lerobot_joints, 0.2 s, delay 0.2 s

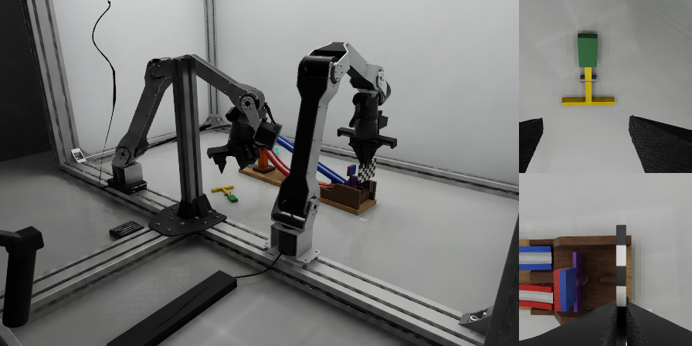R joints 2 103 81 -58 1 8, 371 -282 138, 16 -1 -99, -9 -100 0, 6. L joints -66 118 88 -80 -22 45, 185 45 103, 21 45 -87, -91 42 0, 63. Camera -594 -693 500, 72 59 -36, 63 -78 0
{"right_j1.pos": 2.2, "right_j2.pos": 103.4, "right_j3.pos": 80.9, "right_j4.pos": -58.0, "right_j5.pos": 1.3, "right_j6.pos": 8.5, "right_grip.pos": 6, "left_j1.pos": -66.0, "left_j2.pos": 117.9, "left_j3.pos": 87.5, "left_j4.pos": -80.4, "left_j5.pos": -22.4, "left_j6.pos": 44.5, "left_grip.pos": 72}

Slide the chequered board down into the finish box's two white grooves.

{"right_j1.pos": 1.9, "right_j2.pos": 103.1, "right_j3.pos": 78.7, "right_j4.pos": -56.1, "right_j5.pos": 1.2, "right_j6.pos": 7.9, "right_grip.pos": 0, "left_j1.pos": -66.0, "left_j2.pos": 117.9, "left_j3.pos": 87.5, "left_j4.pos": -80.4, "left_j5.pos": -22.4, "left_j6.pos": 44.5, "left_grip.pos": 71}
